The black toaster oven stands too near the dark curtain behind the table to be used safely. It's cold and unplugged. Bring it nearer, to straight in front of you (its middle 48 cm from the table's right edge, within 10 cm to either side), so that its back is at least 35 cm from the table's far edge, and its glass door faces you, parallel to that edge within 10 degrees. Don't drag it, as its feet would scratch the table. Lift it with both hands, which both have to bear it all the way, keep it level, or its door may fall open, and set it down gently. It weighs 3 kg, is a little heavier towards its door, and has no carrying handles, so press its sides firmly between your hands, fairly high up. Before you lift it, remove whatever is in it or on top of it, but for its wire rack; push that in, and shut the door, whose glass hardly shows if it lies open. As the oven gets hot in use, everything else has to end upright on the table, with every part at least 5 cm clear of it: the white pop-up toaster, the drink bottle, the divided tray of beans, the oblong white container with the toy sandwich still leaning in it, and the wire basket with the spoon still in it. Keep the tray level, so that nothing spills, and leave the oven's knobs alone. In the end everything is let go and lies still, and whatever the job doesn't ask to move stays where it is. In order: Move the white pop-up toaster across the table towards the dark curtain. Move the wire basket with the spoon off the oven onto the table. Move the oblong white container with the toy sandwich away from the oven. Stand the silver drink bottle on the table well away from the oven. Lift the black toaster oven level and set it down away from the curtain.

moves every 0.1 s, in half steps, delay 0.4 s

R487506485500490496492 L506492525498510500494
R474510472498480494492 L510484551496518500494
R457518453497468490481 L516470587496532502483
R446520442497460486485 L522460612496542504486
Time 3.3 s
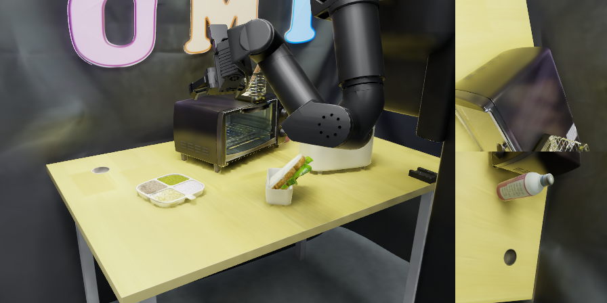C520 R627565619439558554568503573107e681557518 L489563535477558578596501527107e555558441

R441524433497454484476e567470543 L521454622494546506478
R439524433499452482483e562470559 L519452624494546506485
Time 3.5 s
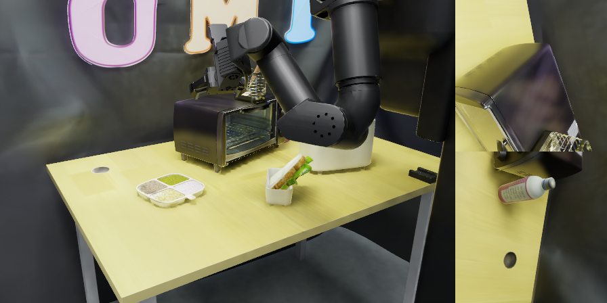C520 R625565618438559551565502576103e683557519 L490563537481559578597501523104e551558442

R441526433497450482476 L517450624494546506478
R439526433497450484483 L517450624494546504485
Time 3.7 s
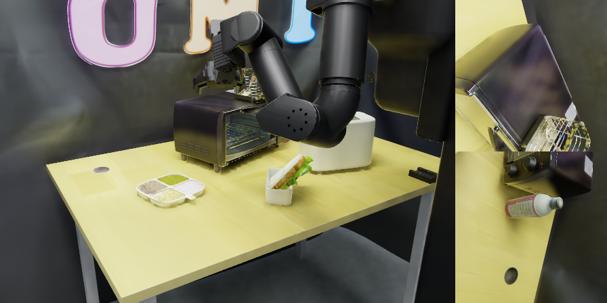C520 R621567613435562543555500584092e688555520 L493561546491561579599501511094e540557447

R439524435499452484475 L517448624494546504479
R439524433497452484483 L515448623496546506486
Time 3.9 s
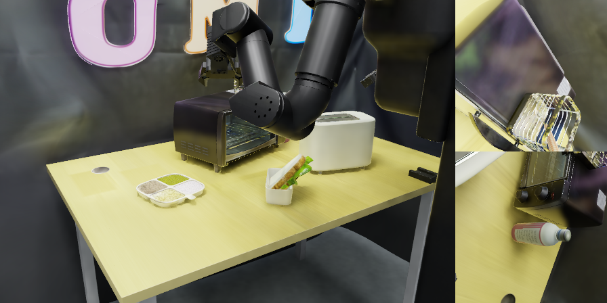C520 R615569606432566531540498591079e694552525 L496557559504563577600501494081e526554455

R442522438497452484477 L515448623496544506479
R444520442499454484484 L517450622494542504485
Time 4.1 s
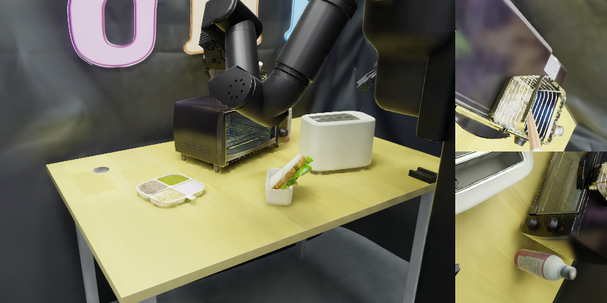C520 R608572599432571518523497597065e698549533 L499554571517565574597501477069e515548464

R453516452501464488483 L515456599496534502485
R462510465501472490490 L512462577498526502491
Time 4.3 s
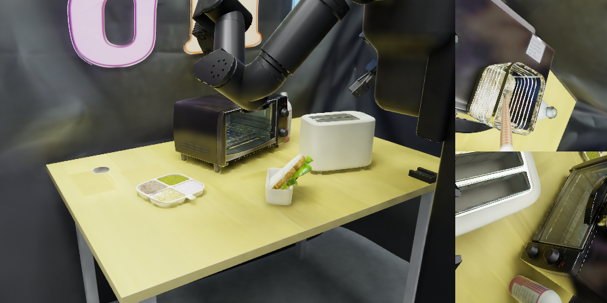C520 R601576590435576503502498600047e700547544 L502549586532568567590501457053e505539479

R479506482500486494494 L505478540498512502495
R492500499 L503488516
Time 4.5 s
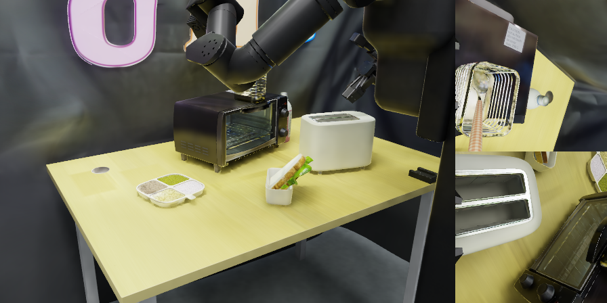C520 R597577586439579494489499599037e699545551 L503546595539569561584500446044e502533487

L500496502
hold
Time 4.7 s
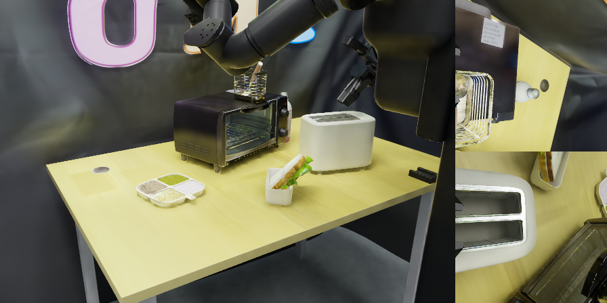C520 R592579581443581487478500597027e696544558 L504543604545570555577500437036e501526497

hold
R498520498 L508522507
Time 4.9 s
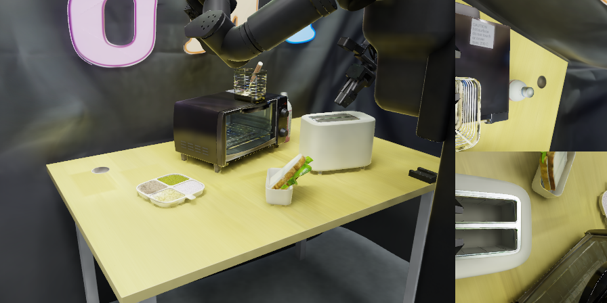C520 R590579579445582485474500596024e694544562 L505541607546571553575500434033e501523501

R494538498 L515546513
R489556489 L523570516500502498500
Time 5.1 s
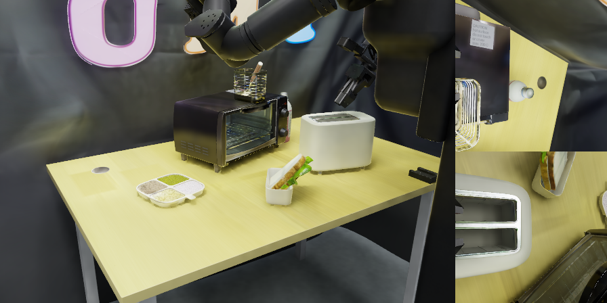C520 R590579580445582485474500596024e694544562 L505541607546571553576500434033e501523502

R487562489 L527580516
R489556489 L523574514
R489548491 L519560513
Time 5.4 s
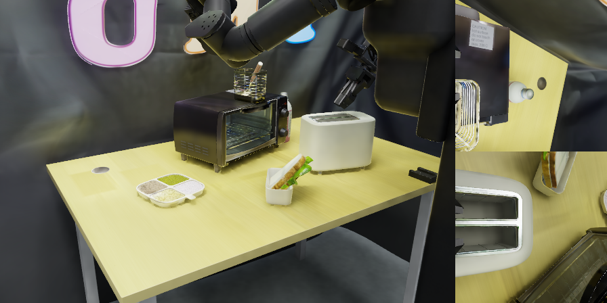C520 R590583580445582486474499596024e694544560 L506544609546571554576501435033e502525502

R492526493498500500476 L510534507498502500468
R498508494498500500476 L506514500498502500468
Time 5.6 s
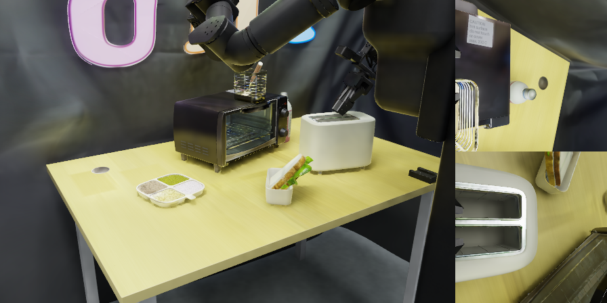C520 R589587580445582486474499597024e694545559 L507549610546571554575501434033e504527502

R498500498500500502487 L502502500500500500480
R498500500500500502490 L500500502500500500495
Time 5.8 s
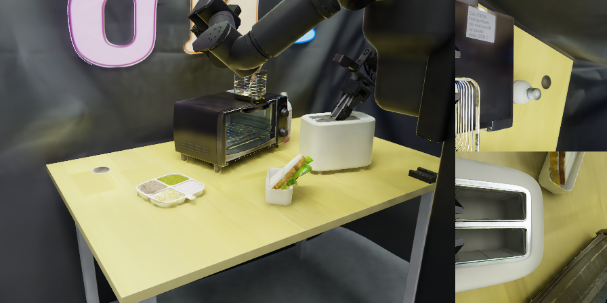C520 R587593579445582486474499597024e693546558 L509556612547571553575500434033e506529503

R498500500500500500490 L500500500500500500495
R498500500500500500490 L500500500500500500495
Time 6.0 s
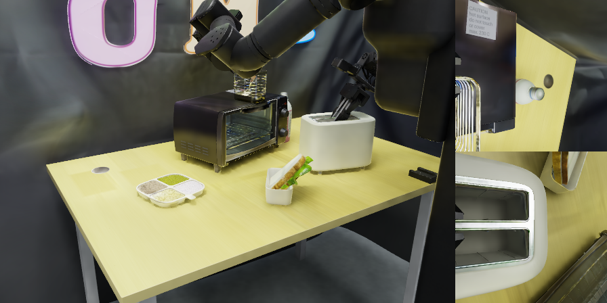C520 R587595578445582485474500597012e692547557 L510559612547571552575500433013e507530503

R498480500 L500482500
R498460500 L500464500
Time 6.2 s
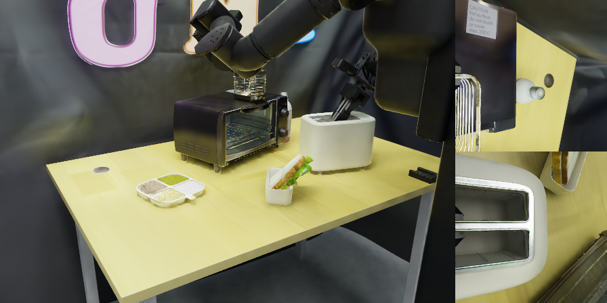C520 R587595578445582485474500596010e693547557 L510559612547571552575500433006e507530503

R496444500 L500452502
R492436503 L498448502
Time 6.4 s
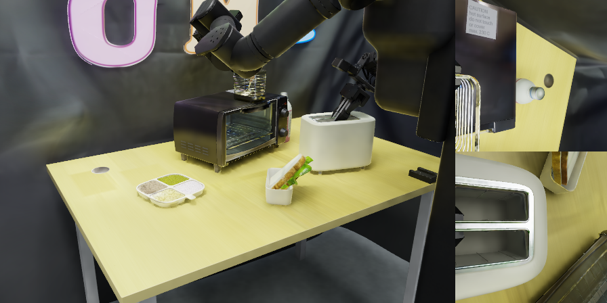C520 R587595578445582485474500596010e693547557 L510559612547571552575500433005e507530503

R494458506 L498466502
R492478505 L498482502
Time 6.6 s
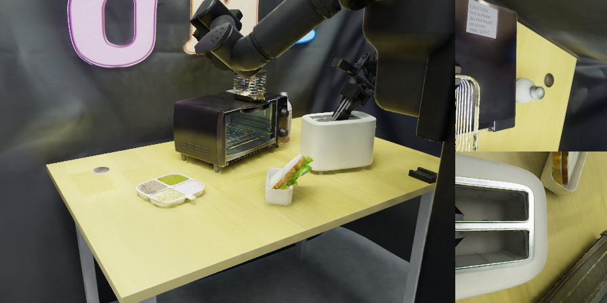C520 R588594578446583485475501597010e692547557 L511558612547571552575499433004e507530504

R496490504 L498494500
R496490504 L498494500
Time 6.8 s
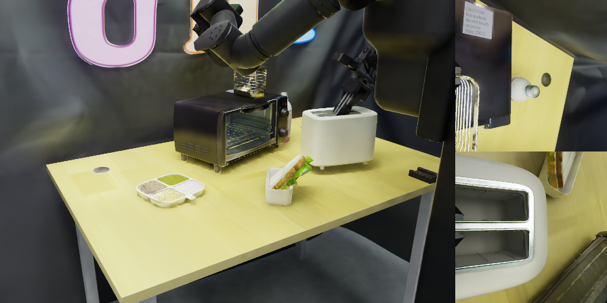C520 R588589578446583484474502597010e692547559 L511554612547571552575499433004e506528504

R496490504 L498494500
R496490504 L498494502
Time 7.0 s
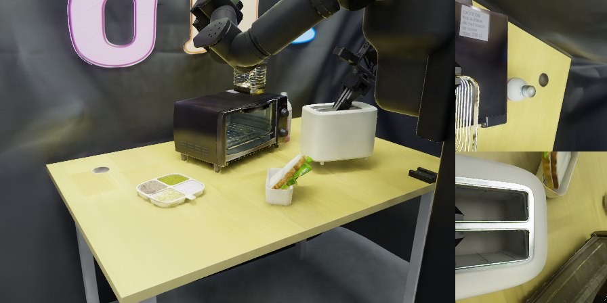C520 R587586578445582485474501597010e692546560 L511551612547571552575499433004e506527505

R496492502 L498494502
R498496500
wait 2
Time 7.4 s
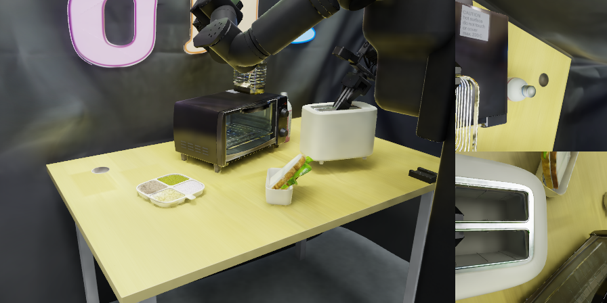C520 R587586578445582485474501597010e692546560 L511551612547571552575499433004e505527505

hold
hold
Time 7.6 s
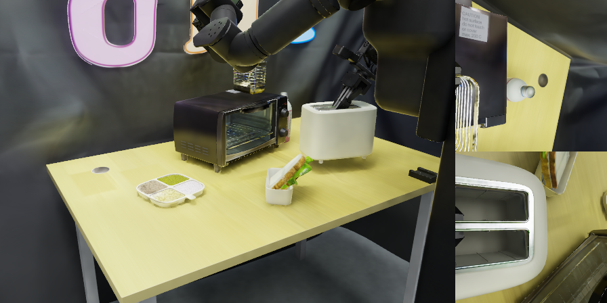C520 R587585578445582485474500597010e692546560 L511550612547571552575500433004e505527505

R503500520500506500490 L479494486500488500497
R503500538500512500490 L460488473500476500497
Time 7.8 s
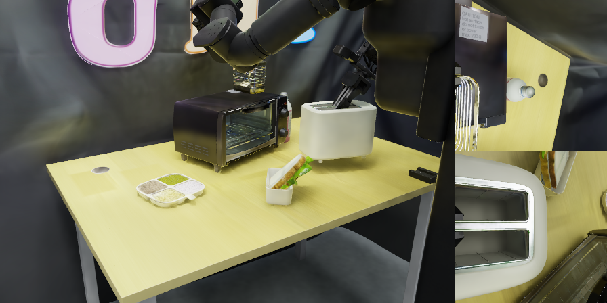C520 R587585578445582485474500597010e692546560 L510550612547571552575500433004e505527505

R506502561500516500490 L433484457502464500497
R505502569500518500490 L420482448500456500497
R506500581500522500490 L410484441500452500497
R506498587500524500490 L414484441500454500497
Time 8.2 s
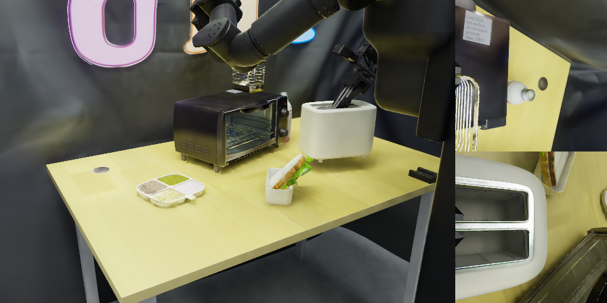C520 R587585580444582486476500597010e691546560 L508549611544571555578499438004e505528503

R505498589500524500490 L414490439500454500497
R505498589502524500490 L414492441500452500497
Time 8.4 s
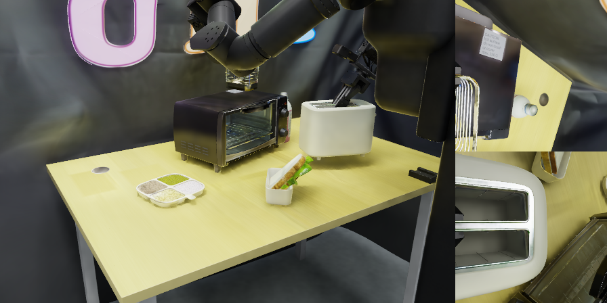C520 R588585586444582489481500598010e691547560 L500547606536571561586500450004e504529499

R505498589502524502490 L414496441500452500497
R505498589500526502490 L416498444500454500497
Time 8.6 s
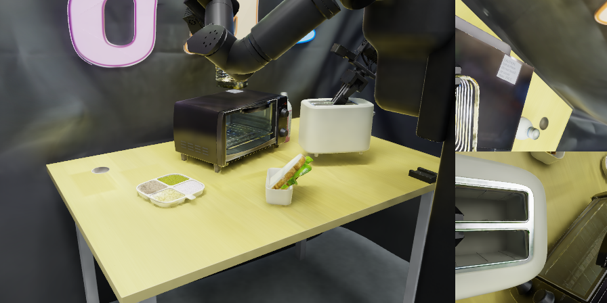C520 R589586594443582493489500599010e689547561 L491545601525571566594500465004e503531495

R505498589500526500490 L418500444500454500497
R506498587500524500490 L420502444500452500497
